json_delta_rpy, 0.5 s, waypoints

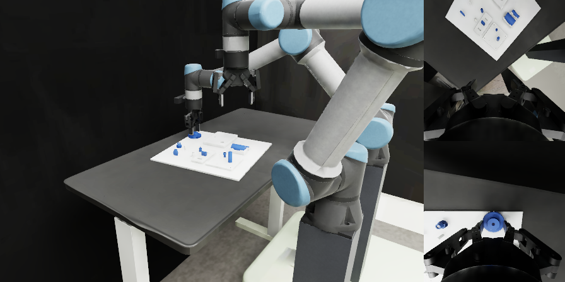R 720 -27 39, 0 0 -100, 14 -99 0, 50. L 326 254 288, -4 1 -100, -67 -74 2, 85. Camera -154 1055 527, 54 -76 -37, -81 -58 0

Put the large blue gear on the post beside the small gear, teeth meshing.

{"right": {"position": {"x": -0.3, "y": -0.1, "z": -3.8}, "rotation": {"roll": 0.0, "pitch": 0.3, "yaw": 0.0}}, "left": {"position": {"x": 0.0, "y": 0.0, "z": -0.1}}}
